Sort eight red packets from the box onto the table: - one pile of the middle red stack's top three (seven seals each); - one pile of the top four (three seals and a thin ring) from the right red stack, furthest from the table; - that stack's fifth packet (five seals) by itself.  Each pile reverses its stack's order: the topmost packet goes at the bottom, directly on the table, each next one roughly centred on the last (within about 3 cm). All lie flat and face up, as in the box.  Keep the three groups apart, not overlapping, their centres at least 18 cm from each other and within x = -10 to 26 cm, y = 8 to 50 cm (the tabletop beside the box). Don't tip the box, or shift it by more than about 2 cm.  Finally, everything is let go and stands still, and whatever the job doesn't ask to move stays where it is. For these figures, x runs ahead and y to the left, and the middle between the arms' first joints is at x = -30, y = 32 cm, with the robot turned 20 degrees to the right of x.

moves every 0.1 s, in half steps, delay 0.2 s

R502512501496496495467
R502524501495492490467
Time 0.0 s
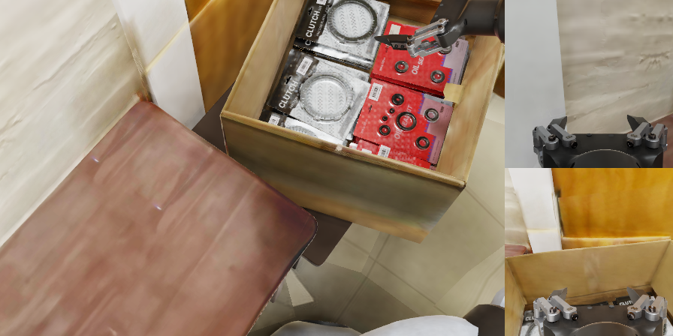C569 R553674380430557543551498586090e656633275 L398678258459527587590498543090e486685130

R508550502489482477475
R513572501483472466493e479448584
R520582505483468459500e468450598
R527590502482466456500
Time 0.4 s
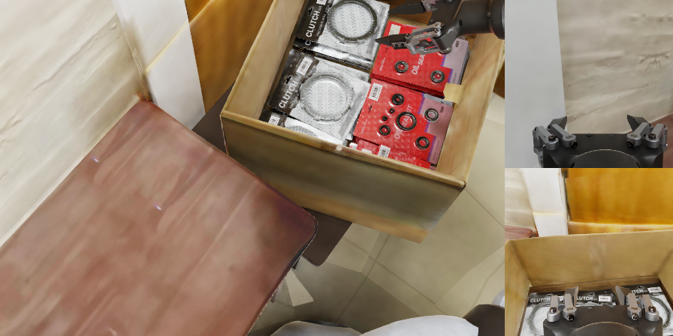C569 R553684380435570529539498592057e654630284 L398678258459527587590498543090e486685130

R532588498485466456500
R537586497489466453500
R540586492490468452500
R541586487493470451500
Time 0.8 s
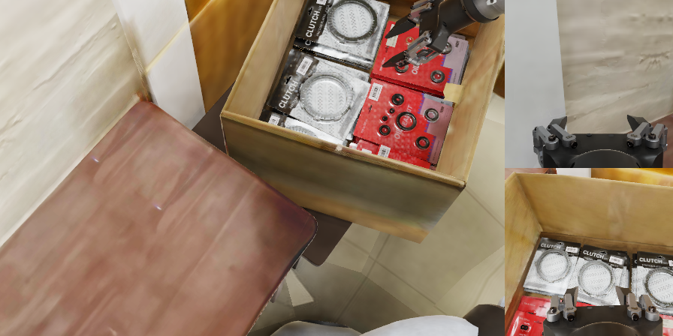C569 R560702379458591507513499599057e646624302 L398678258459527587590498543090e486685130

R543580484496476453500
R543574479497482456500
R538560481499488464500
R529548480499490471500
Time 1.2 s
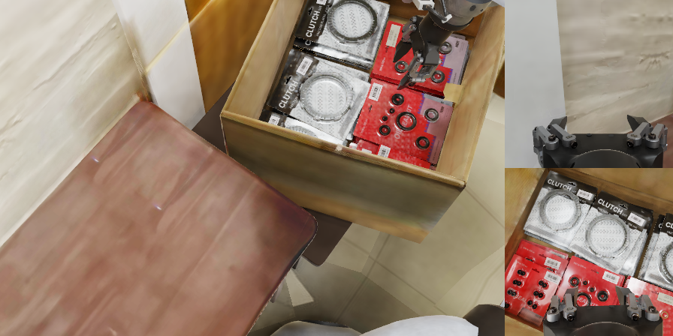C569 R570718377491600499496500600057e638625314 L398678258459527587590498543090e486685130

R521532485498494480500
R510522487498496487500e486490515
R506510494499498494500e493488507
hold
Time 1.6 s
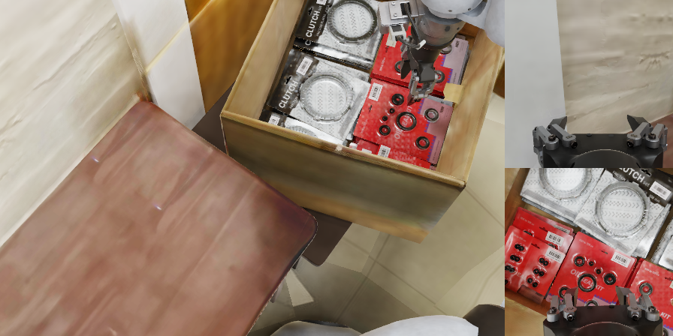C569 R574726374506600498491502600057e634626318 L398678258459527587590498543090e486685130

hold
hold
hold
R503512495502500501500
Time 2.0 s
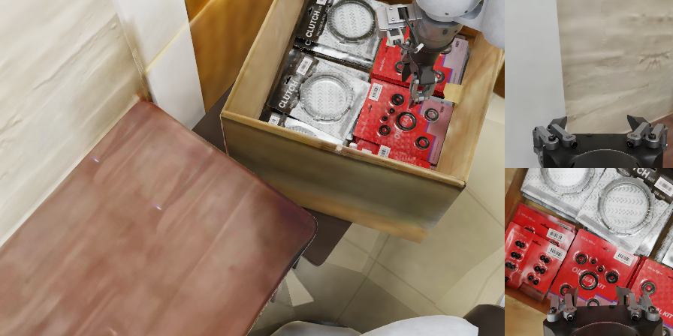C569 R574726374507600498491502600057e634625318 L398678258459527587590498543090e486685130

R507522493503500502500
R518548483504500505500
R522568479507500507500
R525572475506500506500
R516564477506498506500
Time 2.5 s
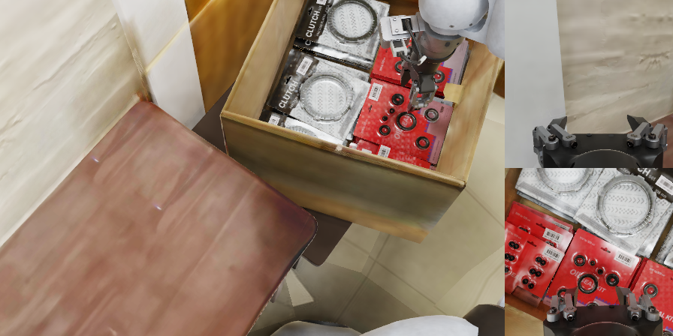C569 R576734373503600503491497600057e636625316 L398678258459527587590498543090e486685130

R510550487505498503500
R509544489
R502528497
R502518497
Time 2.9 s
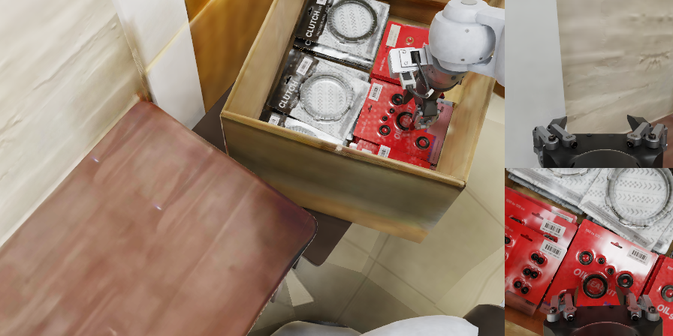C569 R578745370500600507491493599057e638625314 L398678258459527587590498543090e486685130

R503508499
R501504498
hold
hold
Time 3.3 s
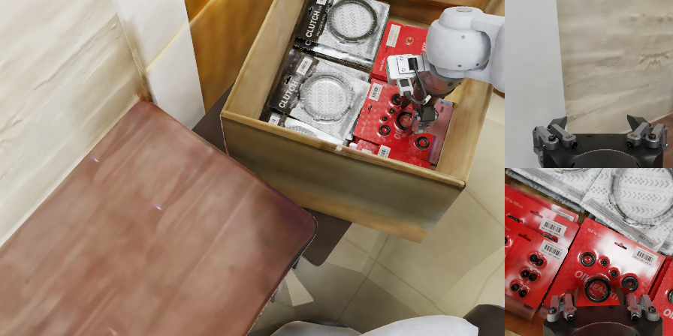C569 R579747370500600506491494599057e637625315 L398678258459527587590498543090e486685130

R500502500502500501468
R500502500502500501468
R501502498499500502477
R501500498499500502487
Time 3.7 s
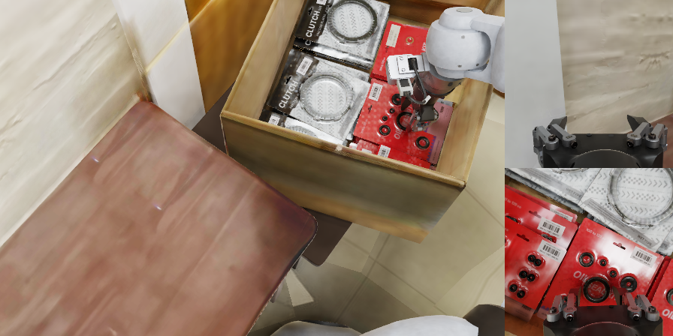C569 R579747370500600507491493599040e637625315 L398678258459527587590498543090e486685130

R501500498500500500487
R501500498500500500487
hold
hold
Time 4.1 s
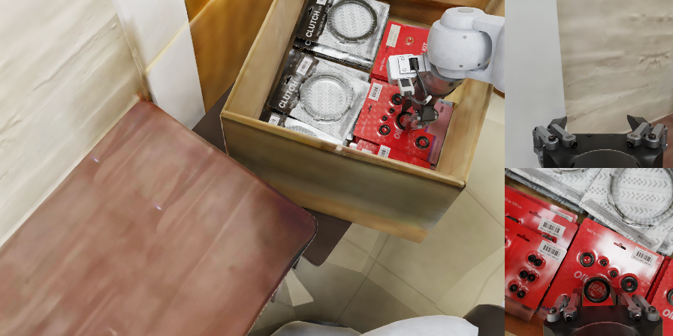C569 R579747370500600507491493599040e638625314 L398678258459527587590498543090e486685130

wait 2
R502484501
R501468503
R474448515
R450440524
R424436528502496501490
R418436527
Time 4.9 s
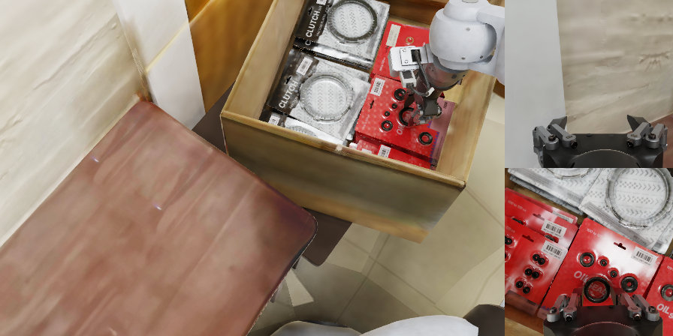C569 R575739371500600506491494599040e637625315 L398678258459527587590498543090e486685130

R419408521502490501490
R429382513503486499490
R431366509504476498490e467422524
R440362503504470498490e467422520
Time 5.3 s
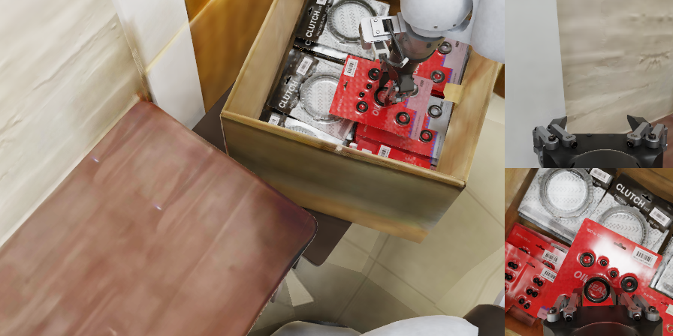C569 R560721374498600505483495598040e631620321 L398678258459527587590498543090e486685130

R447362495501464498490
R444366489500460500490
R434376469502458501490
R428382453502458501490
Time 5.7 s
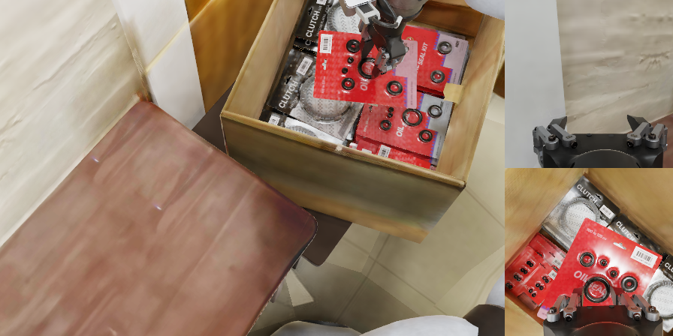C569 R547695372499600503459496591040e625606324 L398678258459527587590498543090e486685130

R423406422500456500490e459416498
R424424409501456498490
R428452392501454498490
R426466384501454498490
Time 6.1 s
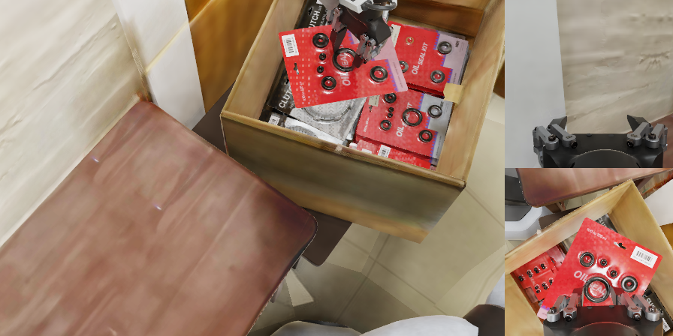C569 R532675358497600503433496575040e617593324 L398678258459527587590498543090e486685130

R426482375499454497490e439424493
R427492373499454497490e427416488
R436508379502456497490
R433520379501456498490
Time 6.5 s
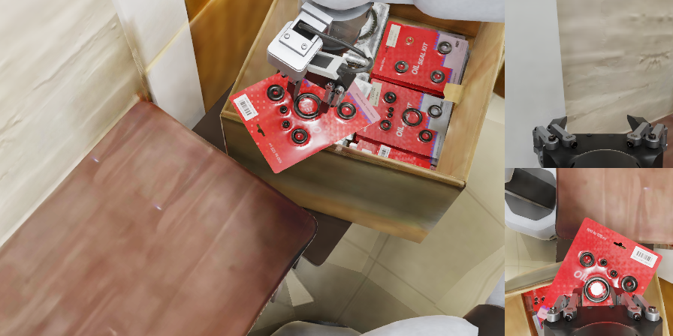C569 R516671333497600501413497550040e605581324 L398678258459527587590498543090e486685130

R438544387499458497490e398454501
R443562397499462497490e390460500
R463590426500472496490
R472610446499476497490
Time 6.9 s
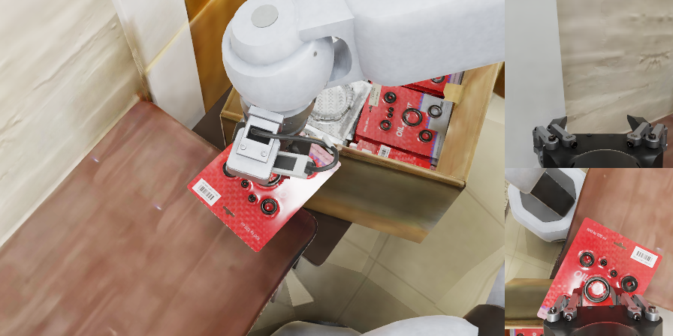C569 R502678310498600501403498523040e587573325 L398678258459527587590498543090e486685130

R484616462499484497490
R490614470499488497490
R495594481499494497490
R498576487
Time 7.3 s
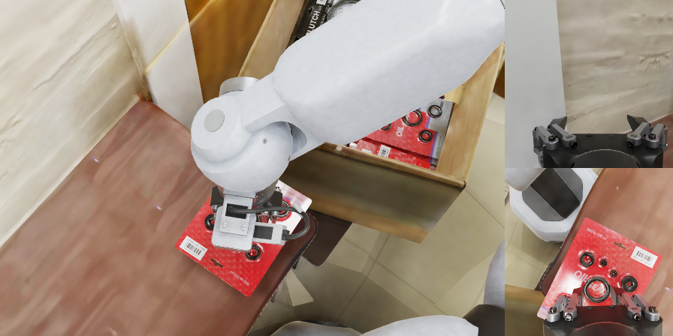C569 R496700302498600501401498510040e569576330 L398678258459527587590498543090e486685130

R499550494
R500532500e473502498
R499514502e484492492
R500504504
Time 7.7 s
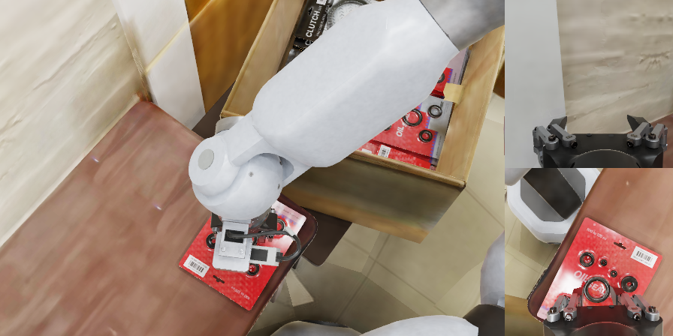C569 R496712299499600500400499509040e560581332 L398678258459527587590498543090e486685130

hold
hold
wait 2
R499500502500500500518
R499500502500500500518
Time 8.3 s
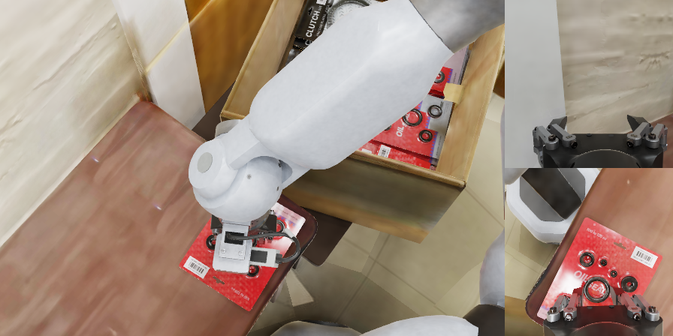C569 R496713299499600500400499509040e559580332 L398678258459527587590498543090e486685130

R498498499500500500514
R498498499
hold
hold
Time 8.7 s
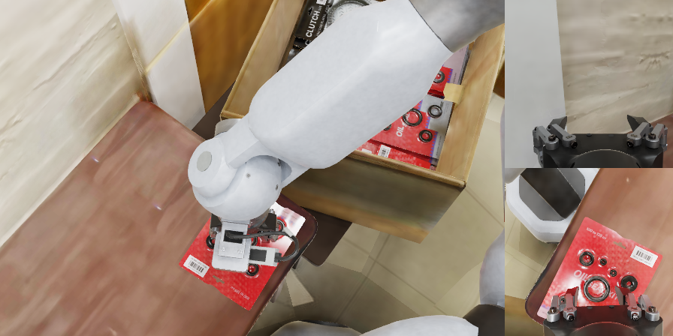C569 R496713300499600500400499510056e559580332 L398678258459527587590498543090e486685130

hold
R501482498
R503464499
R518432520502504501500
R537408539502508501500
R556398562501522503500
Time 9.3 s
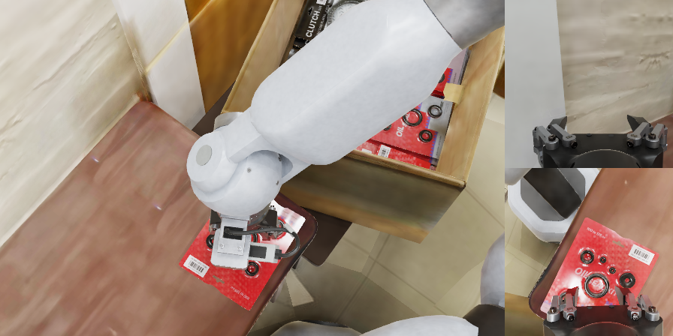C569 R498706301500600500401500511056e567577330 L398678258459527587590498543090e486685130

R569402575501534503500
R579422586503548502500
R583438591503556502500
R586458593503562502500
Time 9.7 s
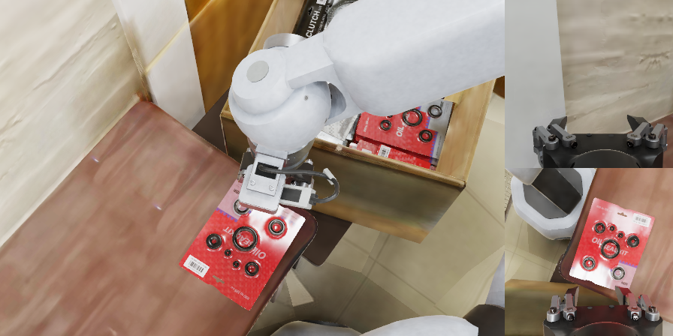C569 R511686317499600502406499533056e591572323 L398678258459527587590498543090e486685130

R585468599503562502500e593502451
R586490593502560501500e570498454
R588504594504560500500
R591536581503562499500
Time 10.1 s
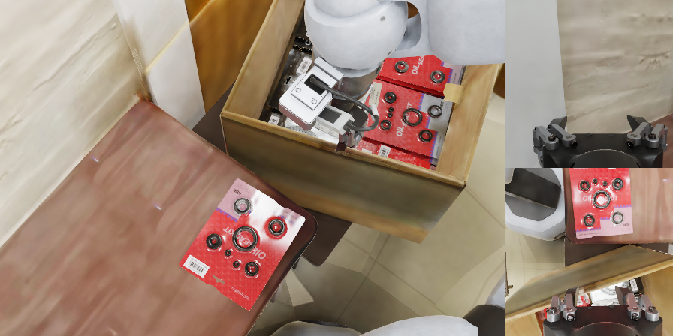C569 R529680336500600504428497569056e612575316 L398678258459527587590498543090e486685130

R591558577503562499500e539522486
R590578567503562499500e518506490
R591584563502564497500
R590592553500564496500
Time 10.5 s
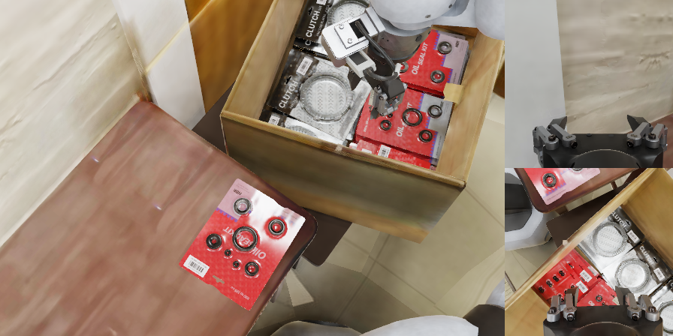C569 R548690353502600507465494594056e618577313 L398678258459527587590498543090e486685130

R591598554501562494500e446472519
R594606550501556494500e463506534
R592610549501550494500
R579606539499536497500
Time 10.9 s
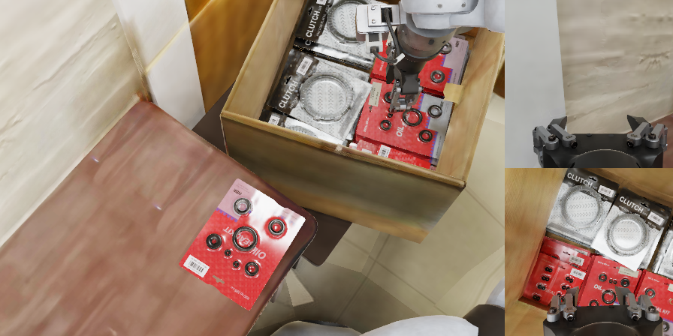C569 R565709364506600506508493599056e614576316 L398678258459527587590498543090e486685130

R571596534499524497500e487544541
R553578528498512499500e466522536
R549562523499506497500
R533542515
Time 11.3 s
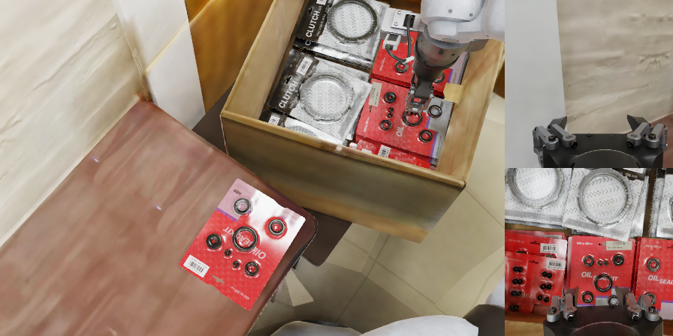C569 R579729371508600505526493596056e612584323 L398678258459527587590498543090e486685130

R519528507e465498519
R506512506e462486512
R511504502
R504502498
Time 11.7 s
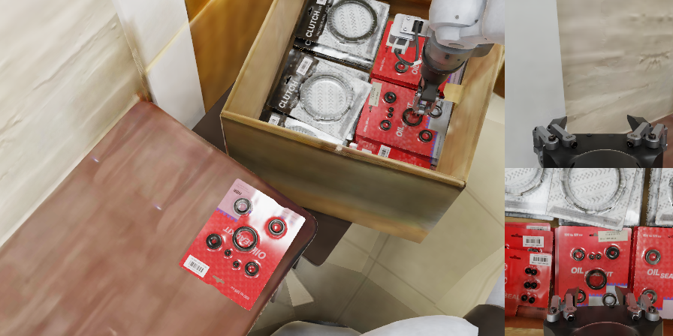C569 R583734373509600505528493596056e608586327 L398678258459527587590498543090e486685130

hold
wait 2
R500514500
R500526500
R499546502497500501500e462520528
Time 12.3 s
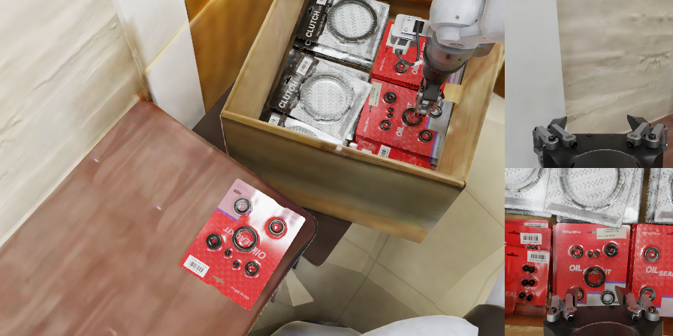C569 R584735373509599505528493596056e605586328 L398678258459527587590498543090e486685130

R499558502e453528535
R505552503
R503544499497500501500
R499528502
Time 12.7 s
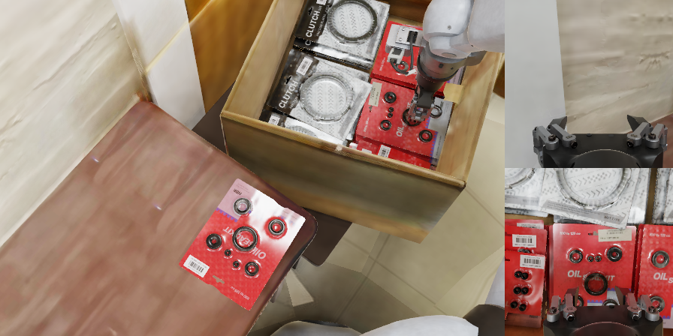C569 R584745373509600503528494596056e600590332 L398678258459527587590498543090e486685130

R502518501e477508511
R500508500e477500507
R504502500
hold
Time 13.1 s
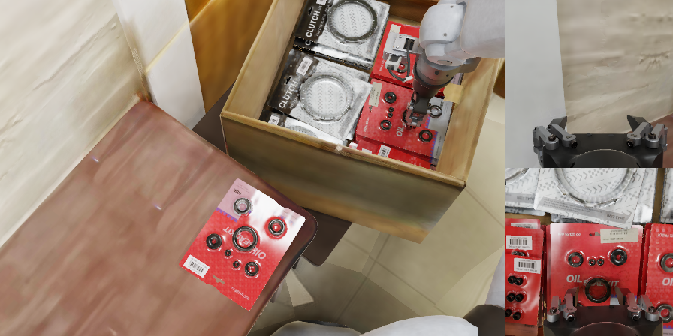C569 R583749373508600503528495596056e597593335 L398678258459527587590498543090e486685130

hold
hold
R500502500500500500470
R500502500500500500470
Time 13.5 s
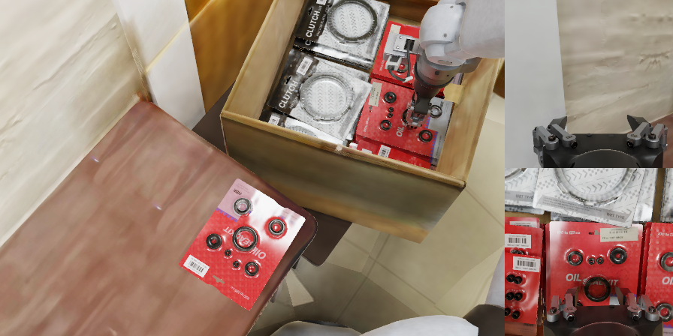C569 R583749373508600503528495596056e596593335 L398678258459527587590498543090e486685130

R501500503501500498477
R500498500500500500487
R500496500500500500487
R500498500500500500487
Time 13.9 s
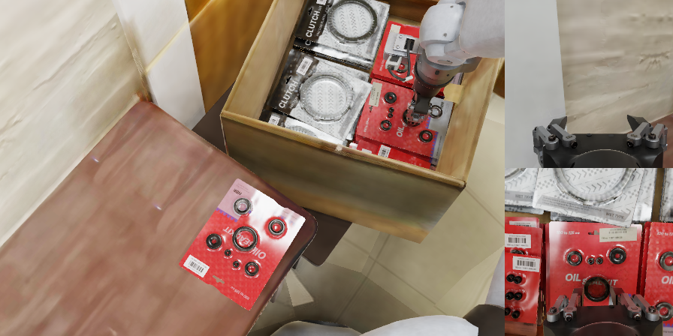C569 R584749373509600503528495596039e596593335 L398678258459527587590498543090e486685130

hold
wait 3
R510494495498498496490
R521486489496498491490
R516472493497500493490
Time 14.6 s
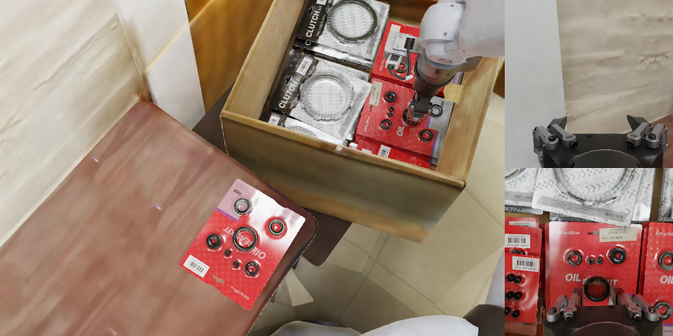C569 R584748373509600502528495596039e596592335 L398678258459527587590498543090e486685130

R503460499e481464489
R479450511e467458489
R458442519
R432444526
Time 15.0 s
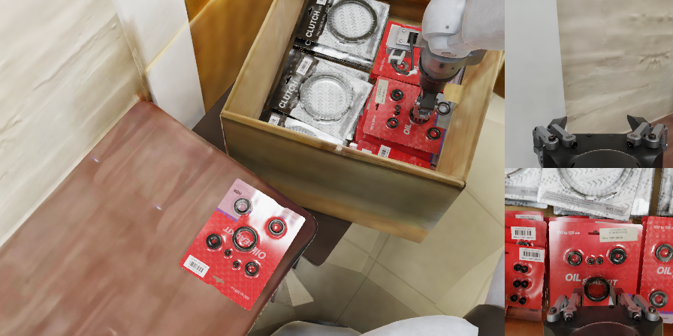C569 R585741372512599500528496596039e592587333 L398678258459527587590498543090e486685130

R415448532502496501490
R411420527502488501490e432448482
R416392519502484501490e430426462
R429370513503476499490
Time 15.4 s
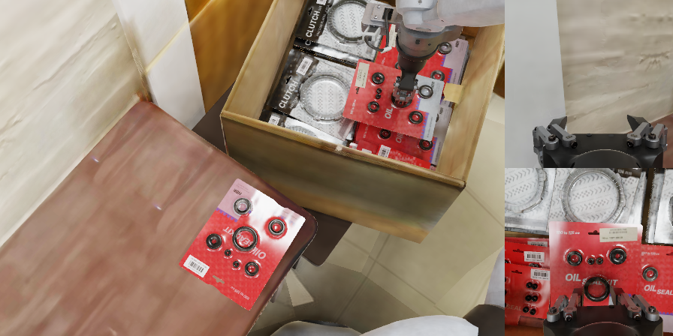C569 R569729377512599500524497597039e583578330 L398678258459527587590498543090e486685130

R437368504500470500490
R438364497500464500490
R440364494502460501490
R434372474502460501490
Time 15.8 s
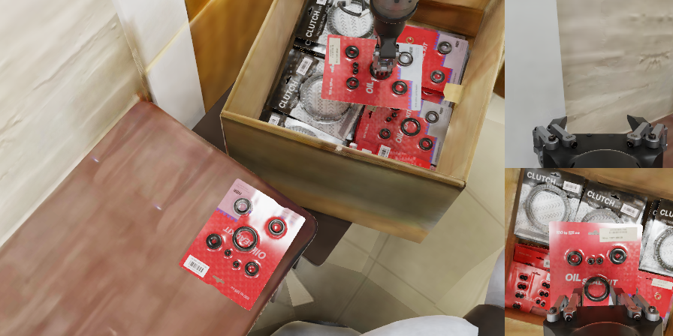C569 R556703378512599502504497600039e574563319 L398678258459527587590498543090e486685130

R427380458501460503490
R419402429499458502490
R420418413500458500490
R420446390500456500490e524468437
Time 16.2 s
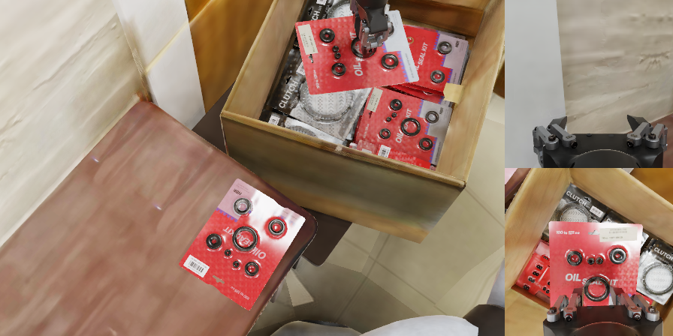C569 R541679370510599506475497597039e573551304 L398678258459527587590498543090e486685130

R422462382500456500490e535478454
R422484368497458501490
R425494370497458501490
R428508369498456499490e506496490
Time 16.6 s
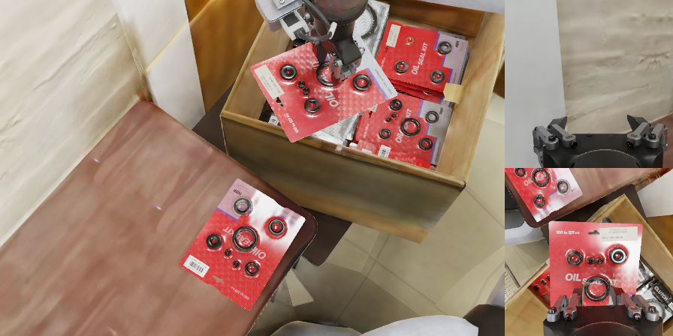C569 R524671347508599508447497585039e575546294 L398678258459527587590498543090e486685130

R428516372500456500490e502504508
R427536373497460501490
R433552379498462499490
R447578407499470497490e429522543
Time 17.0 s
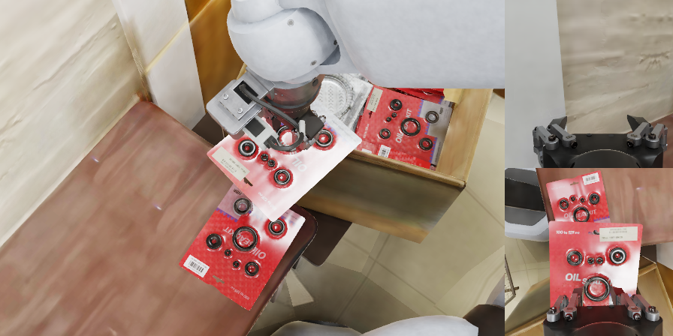C569 R508674321505599510425497566039e572545293 L398678258459527587590498543090e486685130

R460596431499476497490e423538565
R471608452497484498490
R477612465497488498490
R488596478498494499490
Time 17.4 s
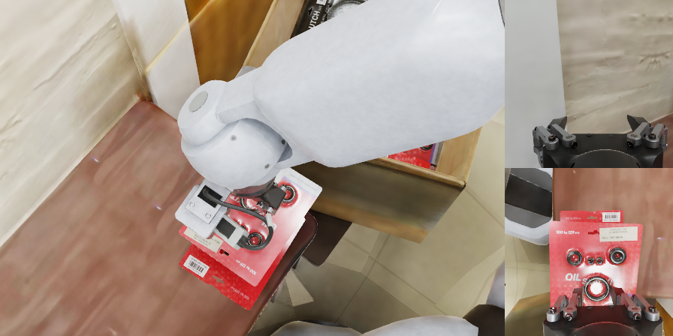C569 R498692307503599511414497552039e558551301 L398678258459527587590498543090e486685130

R493578484e447554552
R498550492e472542542
R500534493
R497514501
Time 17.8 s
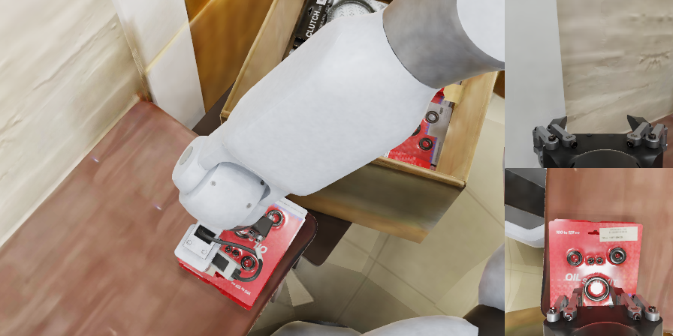C569 R497708303504599510413499549039e546559309 L398678258459527587590498543090e486685130

R499504502
R498500503
R498498503
hold
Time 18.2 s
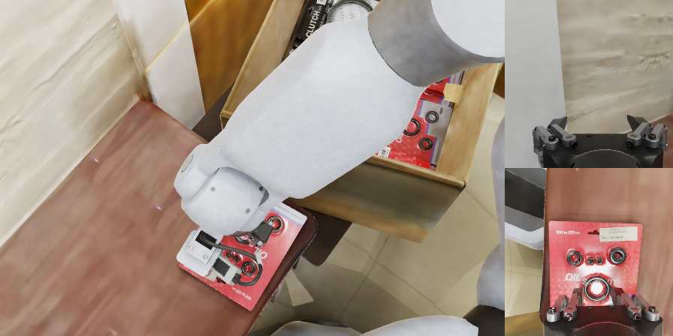C569 R496710303504599510413498549039e544561311 L398678258459527587590498543090e486685130

hold
R499500502500500500518
R499500502500500500518
R499500502500500500515
R500500500500500500505
hold
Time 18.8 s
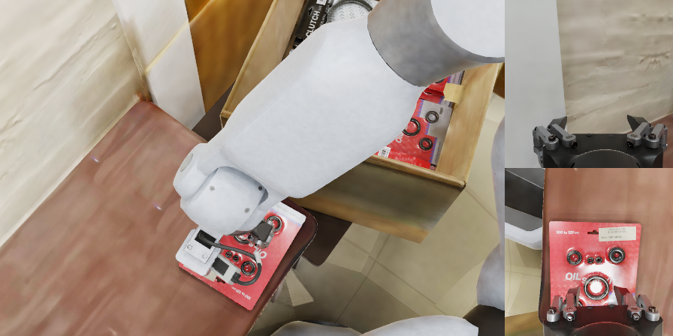C569 R496710303504599510413498549056e544561311 L398678258459527587590498543090e486685130

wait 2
R500484500
R502468501
R514434520500502500500
R530410535500506500500
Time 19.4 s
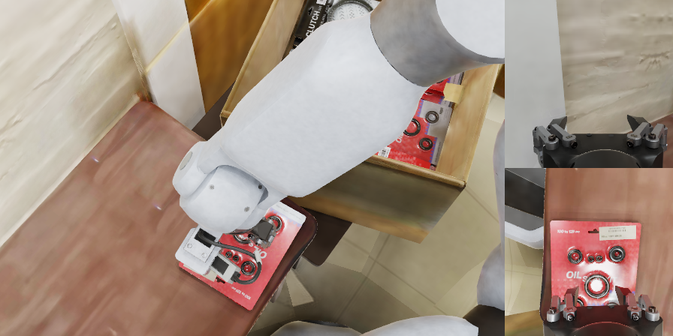C569 R496707304504599510413498550056e548559309 L398678258459527587590498543090e486685130

R551408562502516501500
R571418576501522503500
R583432586501534503500
R589440588502542501500
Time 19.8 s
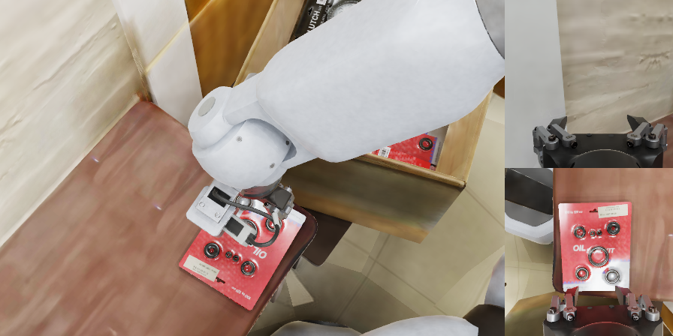C569 R507689315505599510418499557056e566552304 L398678258459527587590498543090e486685130

R591450589502544501500
R588456589503546502500e567488459
R592486587502546501500e546494472
R598510586502546501500
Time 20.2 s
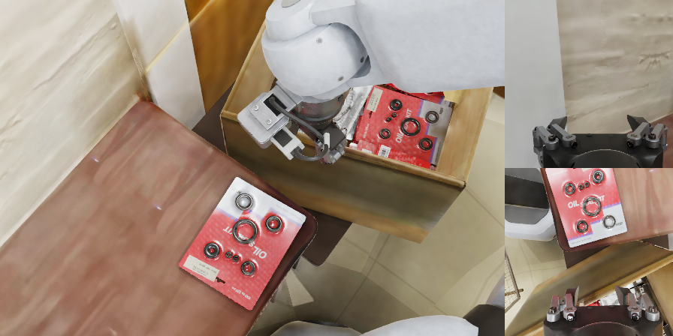C569 R525679332507599508439498579056e585550300 L398678258459527587590498543090e486685130

R601546576502546501500
R598566570502548501500
R595586556499548502500e494524541
R590594553500548500500e481524547
